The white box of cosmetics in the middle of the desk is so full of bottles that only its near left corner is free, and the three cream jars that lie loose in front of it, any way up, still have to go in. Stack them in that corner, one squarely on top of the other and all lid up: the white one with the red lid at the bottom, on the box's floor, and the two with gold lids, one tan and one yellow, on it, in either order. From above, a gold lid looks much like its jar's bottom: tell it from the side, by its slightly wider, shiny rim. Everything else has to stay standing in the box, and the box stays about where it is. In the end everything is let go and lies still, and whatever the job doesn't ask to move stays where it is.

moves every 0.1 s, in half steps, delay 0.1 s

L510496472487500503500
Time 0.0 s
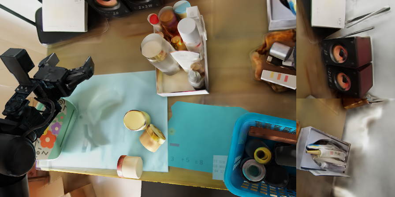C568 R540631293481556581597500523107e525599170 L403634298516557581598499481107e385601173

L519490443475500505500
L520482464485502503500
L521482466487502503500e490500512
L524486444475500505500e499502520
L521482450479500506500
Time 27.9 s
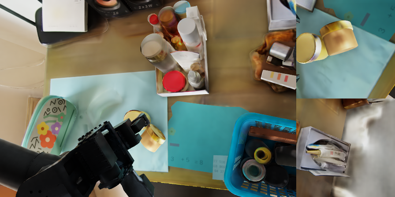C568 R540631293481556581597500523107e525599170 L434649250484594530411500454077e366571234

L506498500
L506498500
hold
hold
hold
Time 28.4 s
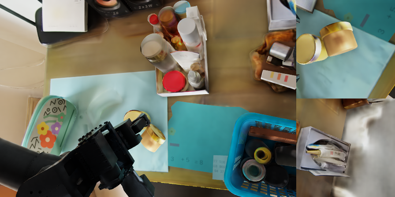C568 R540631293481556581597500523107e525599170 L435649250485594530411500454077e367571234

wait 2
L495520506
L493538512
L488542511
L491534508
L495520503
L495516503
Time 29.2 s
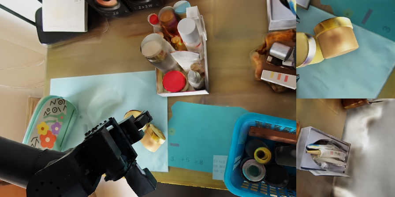C568 R540631293481556581597500523107e525599170 L434657253485594530411501454077e367572233

L496518505
L495518506
L496516505
L497516503
L496516502
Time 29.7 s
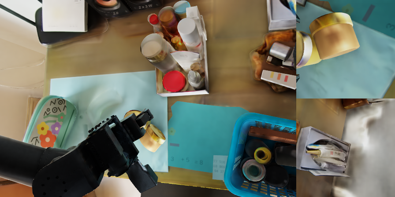C568 R540631293481556581597500523107e525599170 L433660254485594531411501454077e368573233

L496514502
L496510502500500503460
L497504500502500501460
L498502499500500500460
L497504497499500502460
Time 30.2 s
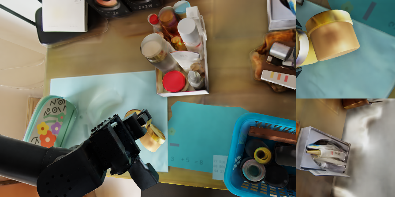C568 R540631293481556581597500523107e525599170 L433662255485594531411501454057e368573232

L497504497499500502460
L497502497499500502460
L497502497
L497502497
L497502497
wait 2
L496476502500502500490
L495452503500506500490
L502436523503520497490
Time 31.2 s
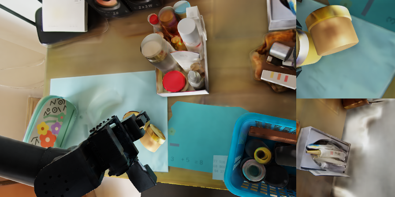C568 R540631293481556581597500523107e525599170 L432658253484594530410498456057e366571234

L506436534503532497490
L519442540503534497490
L537448539505534497490
L556454539505534497490
L567460538503534497490
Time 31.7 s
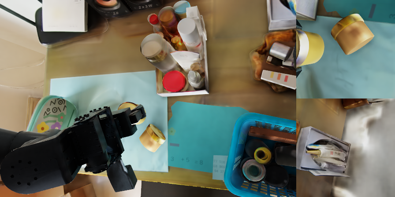C568 R540631293481556581597500523107e525599170 L437647259494595532401499485057e364561239

L548472530504520495490
L549478528505516497490
L559486523503520500490
L566480527503520497490
L544484522504512495490
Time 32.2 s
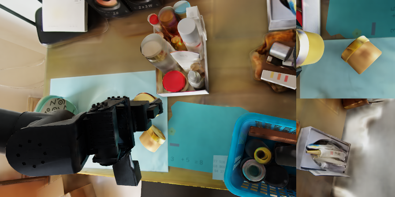C568 R540631293481556581597500523107e525599170 L450644264501595532400499504057e371557245

L536488520504508498490
L535492514503508500490
L535490514503508497490
L529490512503506497490
L524490512503504497490
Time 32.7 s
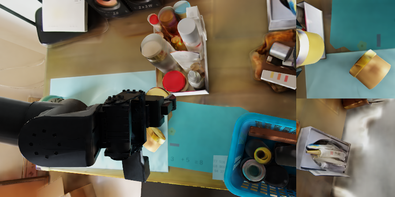C568 R540631293481556581597500523107e525599170 L457643266503594533400500510057e377556247

L524490509503504497490
L521492510503504497490
L522492508503506497490
L521492510
L516492509
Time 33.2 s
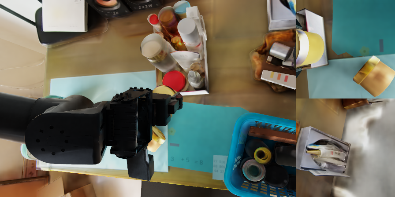C568 R540631293481556581597500523107e525599170 L461643267504594533401500513057e380556248

L512492507
L508492506
L508492506
L506492505
L506492505
L505494504
L504496501
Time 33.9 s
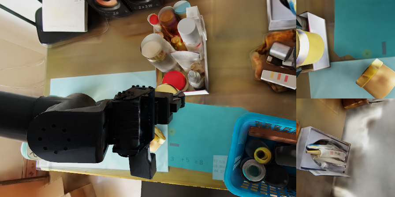C568 R540631293481556581597500523107e525599170 L462643268505594534401501514057e381556248

L503496500
hold
hold
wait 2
L498504524
L498506543499502502490
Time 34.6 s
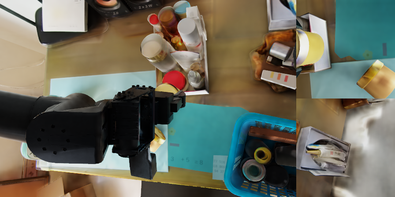C568 R540631293481556581597500523107e525599170 L462643269506594533401501514057e381555248

L498504540
L500502531
L498506527
L498504530
L499504523
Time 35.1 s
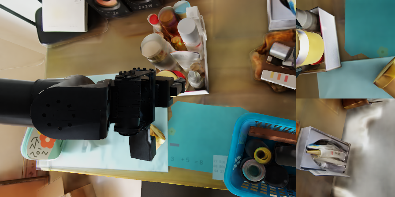C568 R540631293481556581597500523107e525599170 L462644277505594533401500515057e382554249

L500502518
L498508512
L499512507e502514494
L499516504e504518493
L499518502
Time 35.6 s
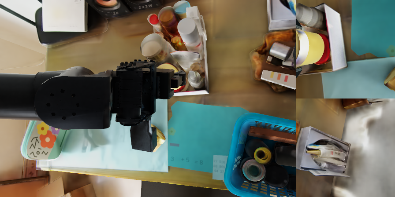C568 R540631293481556581597500523107e525599170 L462646280505594534401500515057e384554249

L499512502499498502514
L501506498499500502512
L498502499499500502510
L497502497
hold
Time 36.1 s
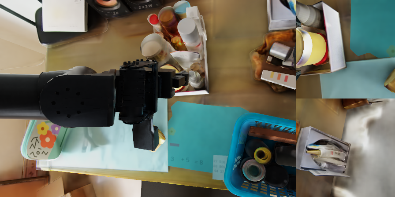C568 R540631293481556581597500523107e525599170 L462646281505594533401500514067e383555249

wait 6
L497478487500502500500
L495456475498504499500
L488474458493516499500
L478504445487528503500
L483512462490520502500
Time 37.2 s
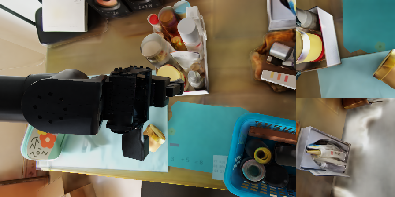C568 R540631293481556581597500523107e525599170 L459643272507596527403500526067e380553249

L484512463490520502507
L478516448489528504507
L480512462492518504505
L483512462492518504507
L478518448488528505506
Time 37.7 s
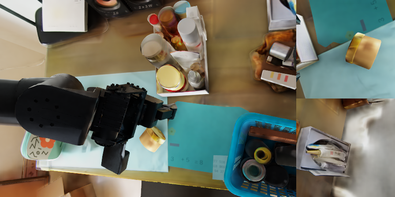C568 R540631293481556581597500523107e525599170 L454647260508598516411500545077e377551249

L483514462492520504500
L485510469495516503500
L484512460493520505500
L482514459492520506500
L494506476496512502500
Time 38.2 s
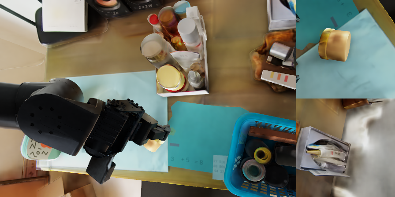C568 R540631293481556581597500523107e525599170 L449651251506599508419500558079e377550249

L497504482496510502500
L494506479496512502500
L493506481497512503500e500508497
L493504484497508503500
L497504485497506500500
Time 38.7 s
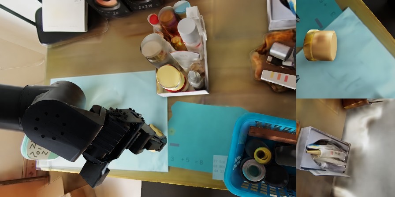C568 R540631293481556581597500523107e525599170 L448652246504600505424500565079e377550249

L496504486497506500500
L494506485496506502500
L494506485496508502500
L498504490
hold
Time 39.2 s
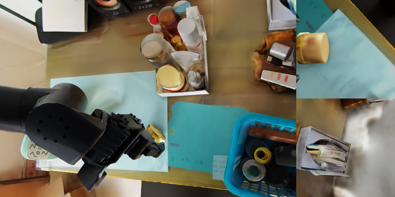C568 R540631293481556581597500523107e525599170 L446653243503600502428500569079e378551249

hold
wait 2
L503520500
L502538501
L500544497
L500536497
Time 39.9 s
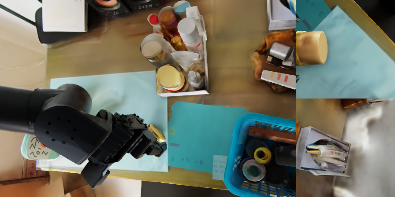C568 R540631293481556581597500523107e525599170 L447659244503600503428500570079e380553249

L500520497
L500516497
L501518498
L501520498
L500518500e499518492
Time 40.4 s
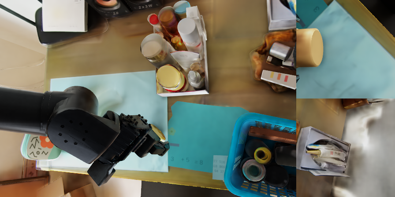C568 R540631293481556581597500523107e525599170 L447664244503600502428500570079e381556248

L500516500e498518490
L500516497
L498514499
L501506498501500498460
L501502498501500498460
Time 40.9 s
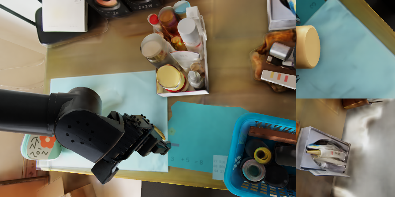C568 R540631293481556581597500523107e525599170 L447667244503600503428500570068e382559247

L500502497500498500460
L500502497499498502460
L498502496500500500460
L498500499500500500460
hold
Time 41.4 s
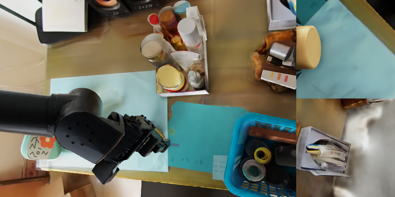C568 R540631293481556581597500523107e525599170 L447667244503600503428500569063e381559247

hold
hold
hold
L496480499500494500490
L494460498500490500490
L494468498501478498490
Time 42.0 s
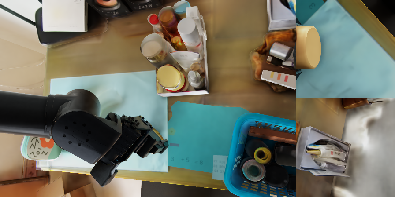C568 R540631293481556581597500523107e525599170 L445664243502600503425500566063e379559246

L490484499501466498490
L485496490498462499490
L486496488498464499490
L486496488498464499490
L486496488498464499490
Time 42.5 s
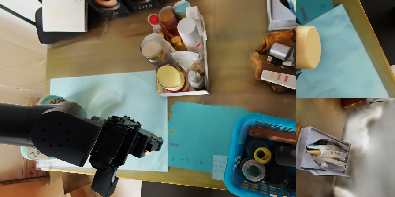C568 R540631293481556581597500523107e525599170 L441662242501600504408499538063e370561242

L486496488498462499490
L488496487498462499490
L486496486498464499490
L485496487497464497490
L486496488497462497490
